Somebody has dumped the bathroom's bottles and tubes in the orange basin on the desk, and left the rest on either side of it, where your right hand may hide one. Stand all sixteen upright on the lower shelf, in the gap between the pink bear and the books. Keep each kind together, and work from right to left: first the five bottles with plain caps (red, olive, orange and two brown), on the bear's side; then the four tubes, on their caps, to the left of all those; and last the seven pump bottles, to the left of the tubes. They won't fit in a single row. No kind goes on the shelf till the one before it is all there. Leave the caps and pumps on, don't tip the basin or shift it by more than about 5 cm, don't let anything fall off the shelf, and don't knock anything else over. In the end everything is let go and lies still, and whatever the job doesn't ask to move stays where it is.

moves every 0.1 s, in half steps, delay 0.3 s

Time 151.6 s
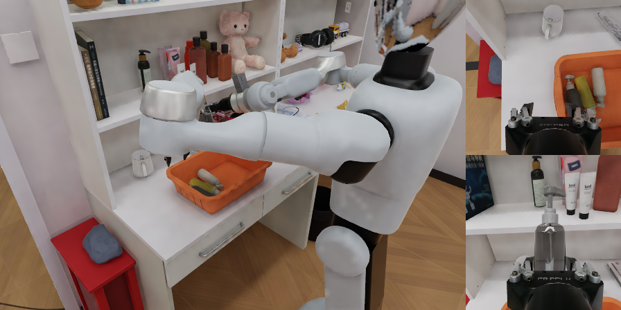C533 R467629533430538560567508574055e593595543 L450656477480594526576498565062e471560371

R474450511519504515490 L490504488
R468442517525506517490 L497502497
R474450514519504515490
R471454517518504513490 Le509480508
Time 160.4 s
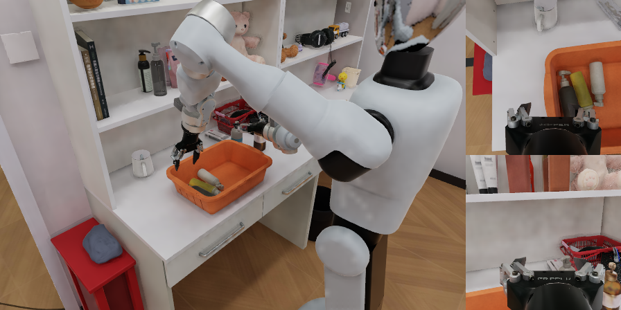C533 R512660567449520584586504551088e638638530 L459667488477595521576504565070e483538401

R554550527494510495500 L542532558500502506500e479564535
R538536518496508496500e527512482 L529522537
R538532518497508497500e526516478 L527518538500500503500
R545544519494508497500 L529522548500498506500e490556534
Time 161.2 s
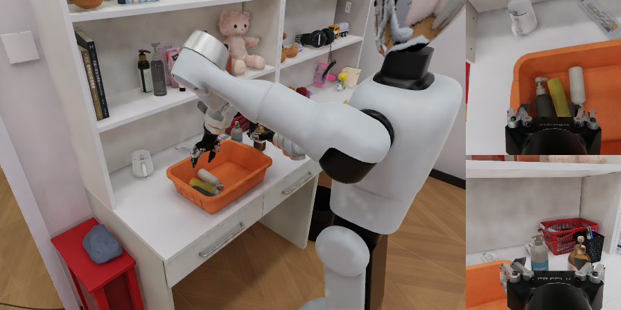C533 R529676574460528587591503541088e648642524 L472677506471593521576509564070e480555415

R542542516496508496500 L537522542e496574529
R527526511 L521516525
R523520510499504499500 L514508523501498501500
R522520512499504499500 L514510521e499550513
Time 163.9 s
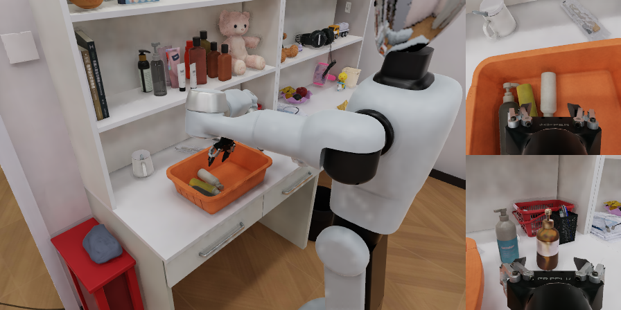C533 R544690580470535589595500532088e657645517 L482690522466592521574512566064e481589425

L482562511
L482546511
L485536508
L489532506
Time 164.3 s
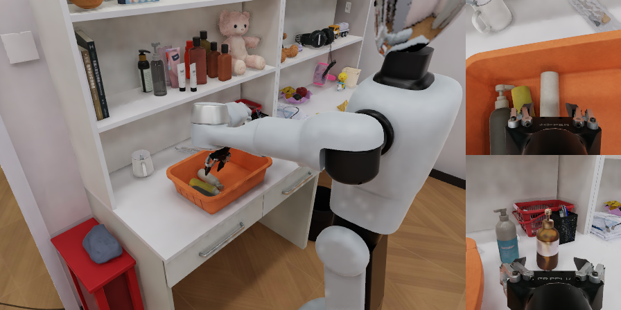C533 R544691580470535589595500532088e657645517 L477702525466592520574513566062e484597428

L493528507
L492526506
L497514503500500500460
L500504500500500500460
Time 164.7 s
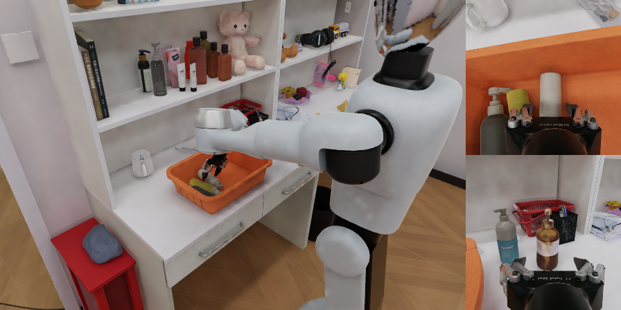C533 R544691580470535589595500532088e657645517 L475708526466592520574513566062e486601429

L503500503500500500467
L503500503500500500478
L503500503500500500478
L503500503500500500478
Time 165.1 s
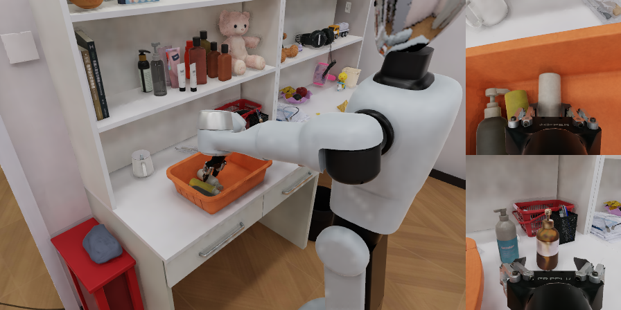C533 R544691580470535589595500532088e657645517 L474710526466592520574513566042e487602430

L504488501
L503478500
L504454501e487486485
L506438500e482480481
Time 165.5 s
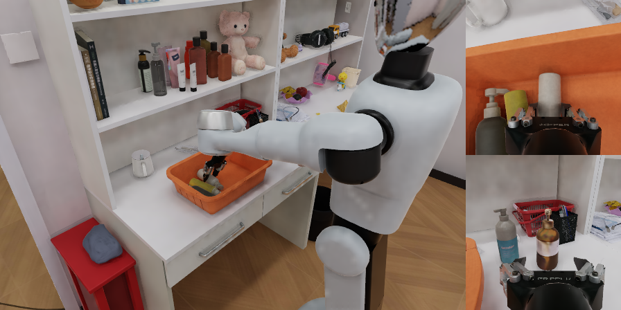C533 R544691580470535589595500532088e657645517 L474710526466592519574514566042e486601430

L510420501
L513410501
L509440502
L506478503
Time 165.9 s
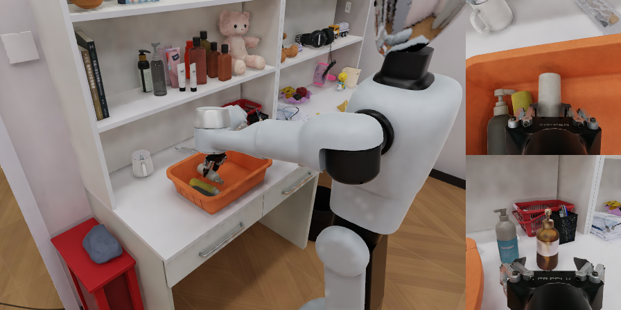C533 R544691580470535589595500532088e657645517 L475699525466592519573514567042e484598428

L503502497
hold
hold
hold
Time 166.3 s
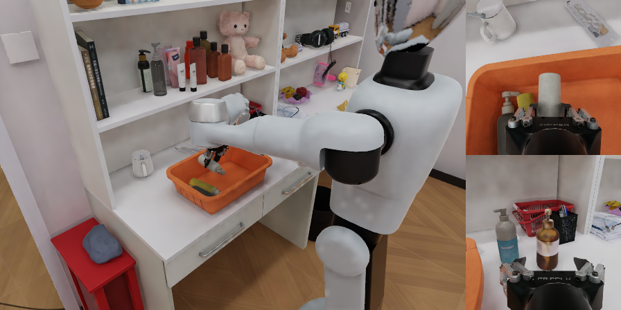C533 R544691580470535589595500532088e657645517 L476691526466592520574513566042e482594426

L495490493499512507490
L494478486496522513490
L494468486494530516490
L494462489494534519490
L490462488492534520490
L490464488492534520490e494438492
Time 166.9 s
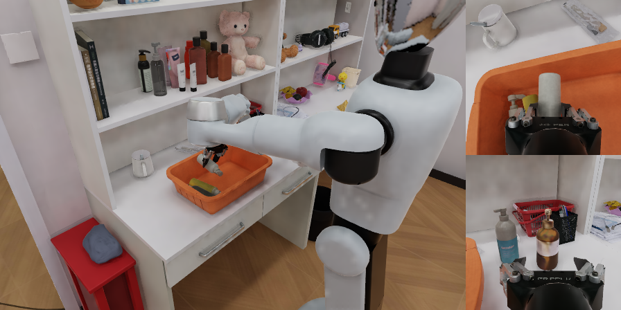C533 R544691580470535589595500532088e657645517 L474688523461590522580521555041e481590424

L487464491492534520490e497428494
L480462490491534522490
L480462490490534520490
L481462491491532519490e508426497
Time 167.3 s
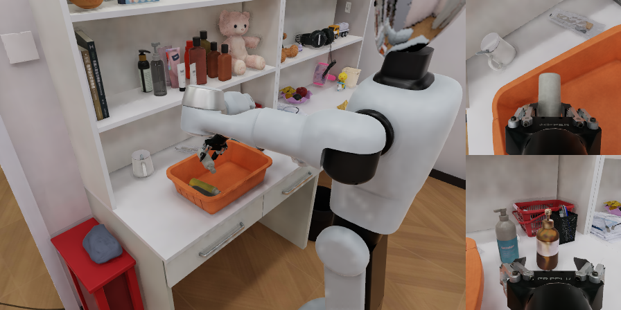C533 R544691580470535589595500532088e657645517 L471680521455585528587536533041e479580422

L481460494491532519490e519408503
L478460494490534523490
L480462492488534522490
L481464491488532519490e528422502
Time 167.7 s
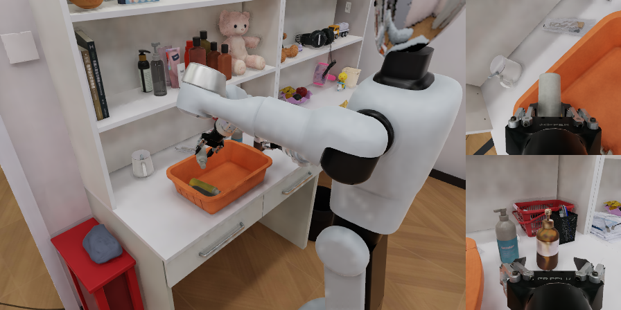C533 R544691580470535589595500532088e657645517 L467673520450580534586550510041e480567420

L477456495488532522490e533424503
L477458495487532523490
L478460494485530522490
L480460492487530520490e543432507
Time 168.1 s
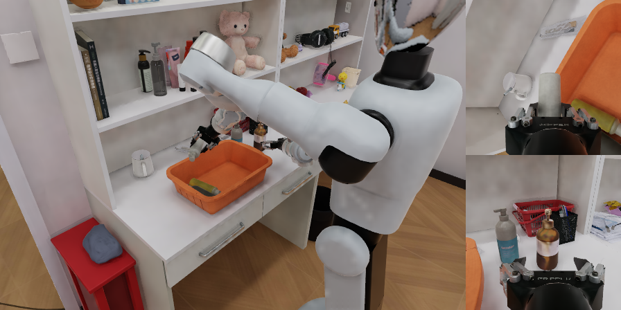C533 R544691580470535589595500532088e657645517 L462665519447575540577562485041e485552420

L481456497485530522490e553428510
L477456495484530523490
L479458497485528522490
L480458495484526523490
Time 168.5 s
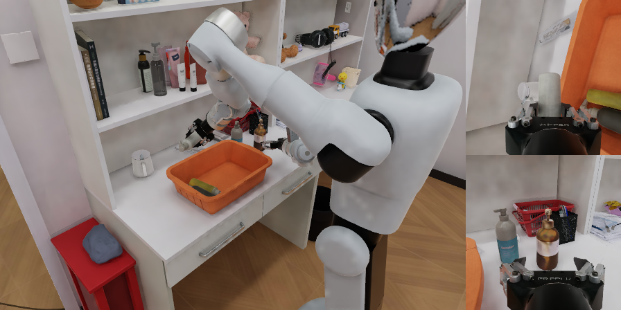C533 R544691580470535589595500532088e657645517 L458656518445571544561570462041e491540420

L483458498484528523490
L483458498483528525490
L480456495483524525490
L486456501483524525490
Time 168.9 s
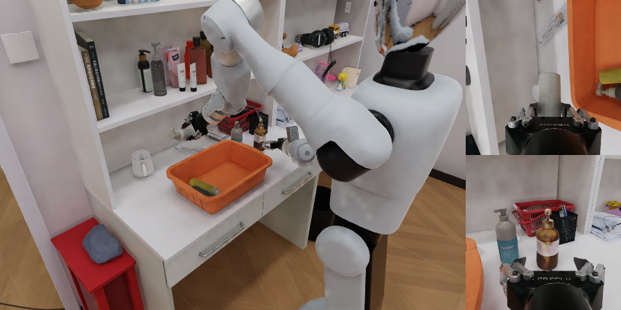C533 R544691580470535589595500532088e657645517 L454648518444567548539573444041e499530420

L484456499483524525490e519478491
L484458499481524526490e511482485
L483458498483522525490
L486458501484522526490
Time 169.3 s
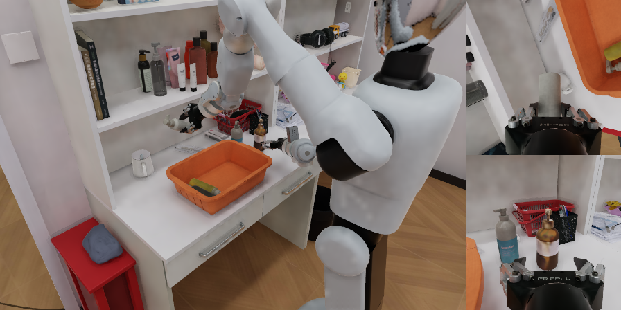C533 R544691580470535589595500532088e657645517 L450639518441563550513569429041e507523421

L486458501483522528490e512484490
L487460499482522529490e502488483
L486458501484520526490
L487458502483522528490
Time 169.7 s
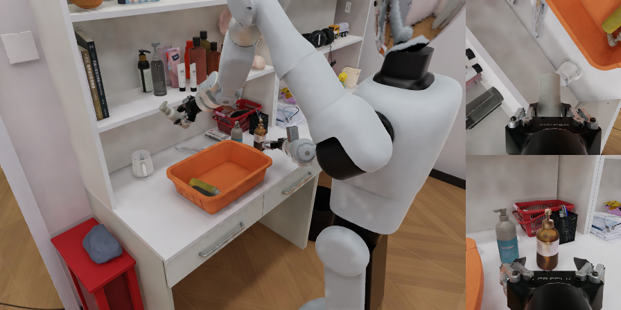C533 R544691580470535589595500532088e657645517 L447631518438558553488559421041e511519420

L485458502484522529490e508488488
L485460502484520529490e496492483
L485462502484518526490
L486460506483520528490
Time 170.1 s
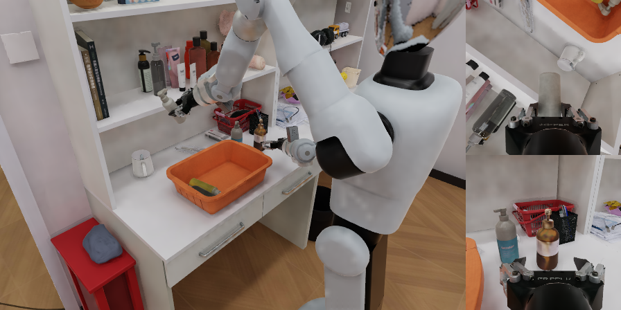C533 R544691580470535589595500532088e657645517 L444623518435551557463544418041e514517418

L481460509483520531490e504494493
L478462510483520531490e494498489
L470462518486520528490
L462458527486518530490
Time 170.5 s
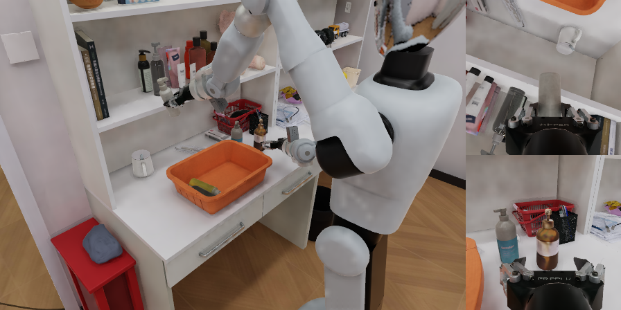C533 R544691580470535589595500532088e657645517 L441615519434545560444524421041e516515417

L452466540491512522490
L447484549496506510490e455532505
L443484554499502507490e442540501
L462484533
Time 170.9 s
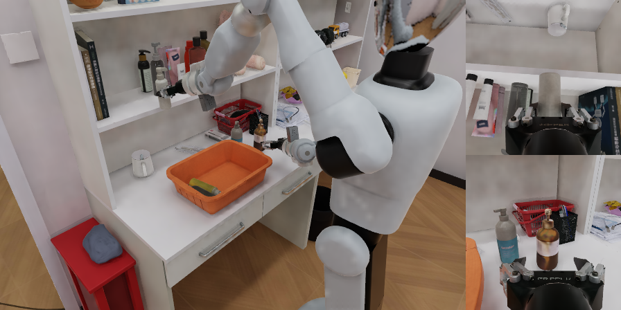C533 R544691580470535589595500532088e657645517 L435609524435539565431505428041e514517417

L466486540
L454492547e453542504
L446490556e441554503
L458486537
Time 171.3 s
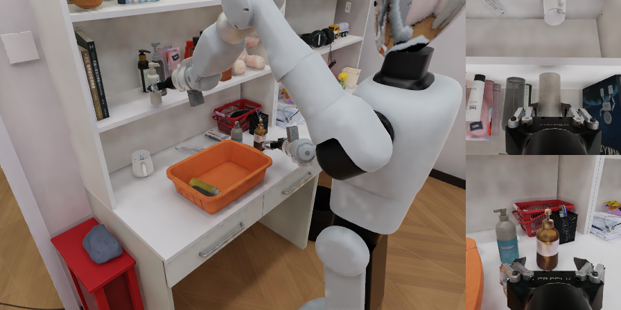C533 R544691580470535589595500532088e657645517 L426609532434539565431502428041e506523419

L461486540
L453490549e462552512
L446490556e455566513
L456486536
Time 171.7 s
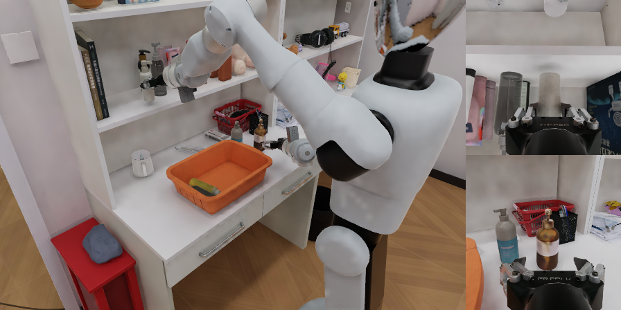C533 R544691580470535589595500532088e657645517 L418609540434539565430502428041e498532421

L458488537
L453494549
L453498549e477570525
L454490542e477570519
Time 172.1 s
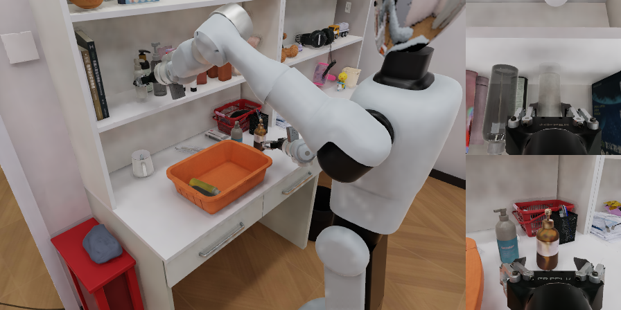C533 R544691580470535589595500532088e657645517 L409609549434539565430502428041e492543424

L458492532
L469494526
L478494524
L480494519e496540513
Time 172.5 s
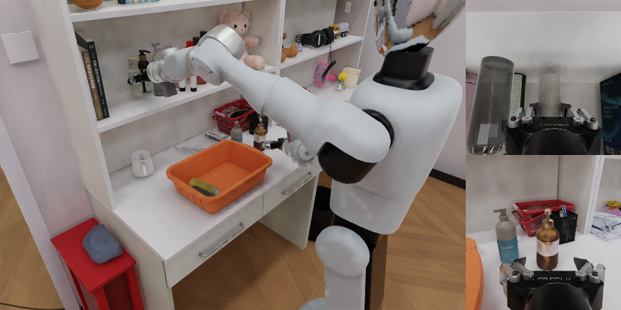C533 R544691580470535589595500532088e657645517 L401611557434539565430502428041e490554430

L481496515e495540509
L486494509
L489496506
L495500512
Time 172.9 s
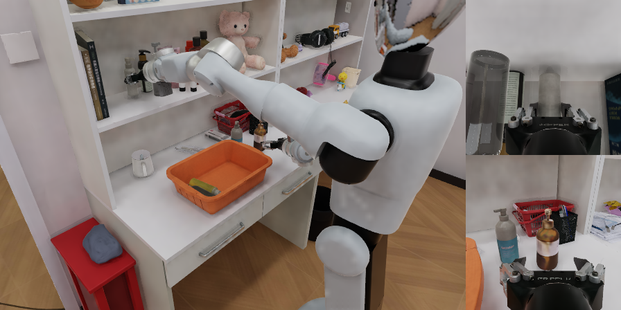C533 R544691580470535589595500532088e657645517 L398612561434538565430502429041e490562433

L495506509
L495504506
L496504504e493520496
L500502503e491516495
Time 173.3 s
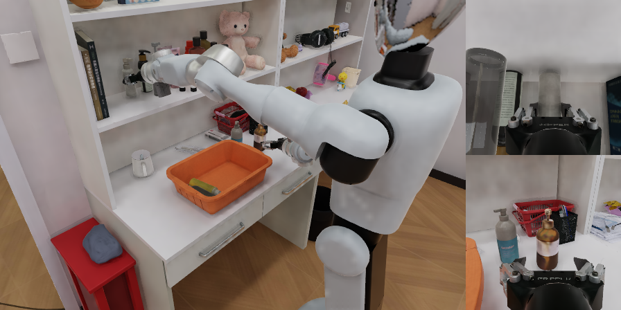C533 R544691580470535589595500532088e657645517 L396614562434538565430502428041e490566435

hold
hold
hold
hold
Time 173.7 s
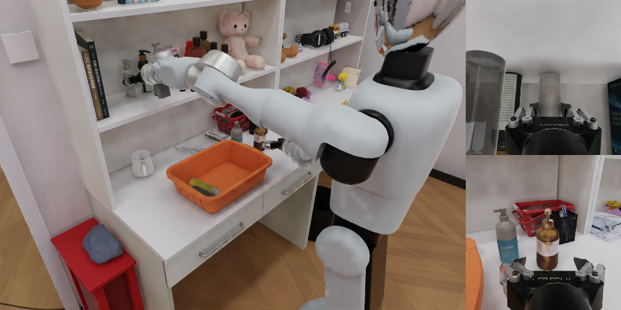C533 R544691580470535589595500532088e657645517 L396614563434538565431502428041e489568435

R489510527
R478520553
R481518559
R481518559
R477522561e466516499
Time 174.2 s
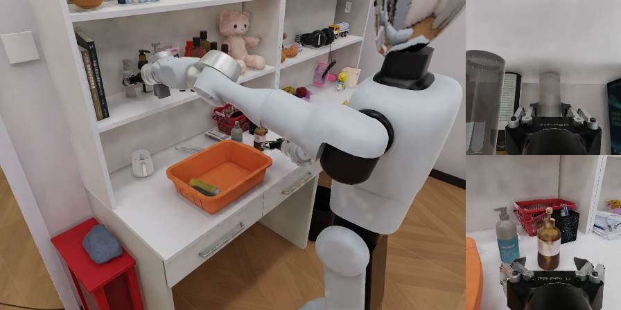C533 R542693584469535588594500533088e655646517 L396614563434538565431502428041e489568435

R483518560e467514497
R488516552
R489512542
R490510534
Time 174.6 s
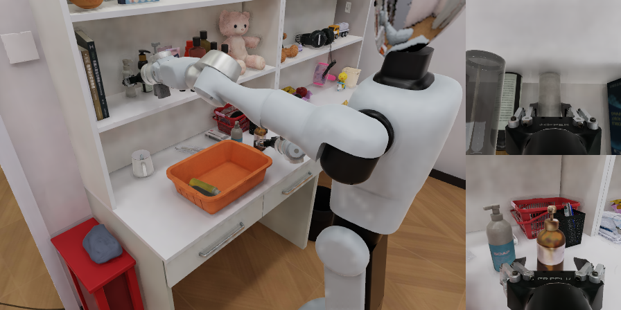C533 R537697595469535588594500533088e649647518 L396614563434538565431502428041e489568435

R491510527
R493508526
R494502516501502501460
R499498507501502501460
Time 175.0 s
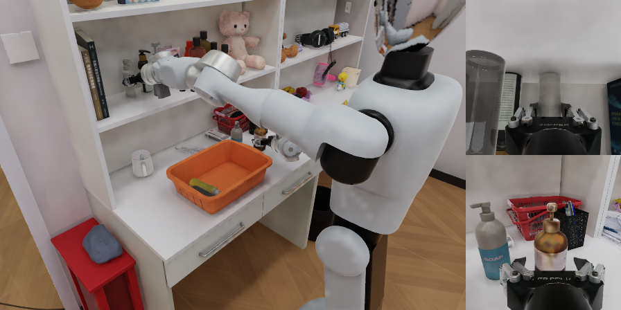C533 R535699602469535589595500533088e646648518 L396614563434538565431502428041e489568435

R499498501500500500460
R499498501500500500478
R499498501500500500478
R499498501500500500478
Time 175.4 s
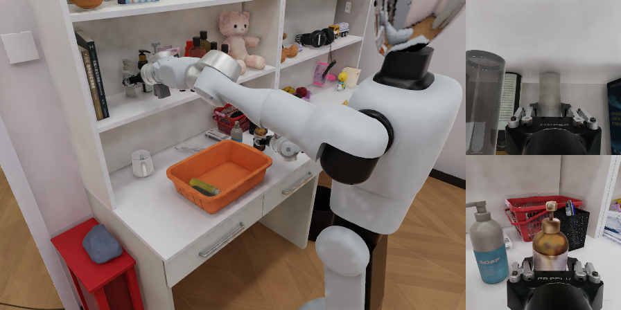C533 R535700604470534589595500532060e644649518 L396614563434538565431502428041e489568435

R500488500
R501476499
R501452496
R501432496
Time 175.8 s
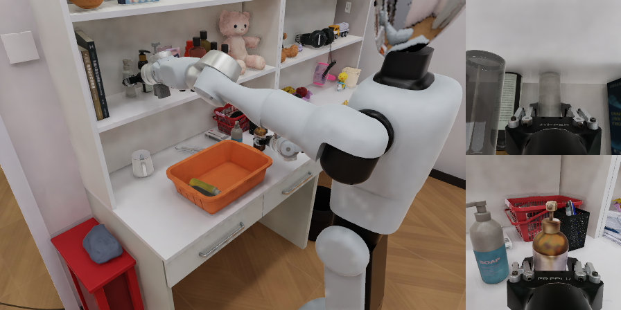C533 R535700604470535589595500532060e644648519 L396614563434538565431502428041e489568435

R500412492
R498400490
R496430496e510496501
R494466500e503504494
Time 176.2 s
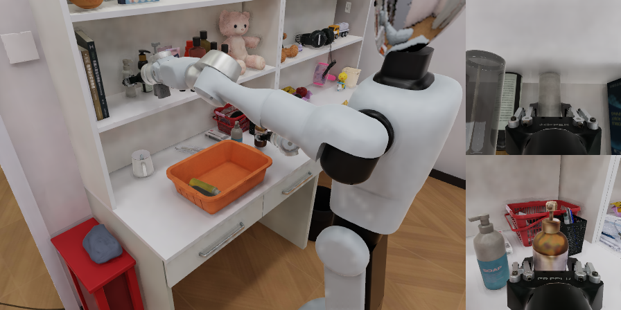C533 R536690602471536589595499531060e647646520 L396614563434538565431502428041e489568435

hold
R499496499
R497494500
R497494500
